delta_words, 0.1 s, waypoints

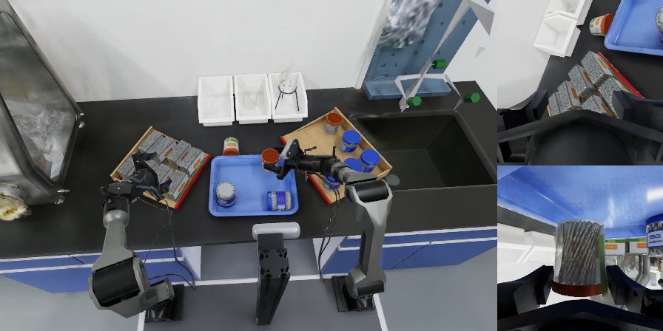R 77 917 638, -82 39 41, -44 1 -90, 65. L -298 820 532, 24 57 79, 41 68 -61, 84. Camera 1032, -1 83 55, 100 1 0

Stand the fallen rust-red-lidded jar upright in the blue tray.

R down 35 tipaway 1 close 15 L right 0 ccw 1 open 1
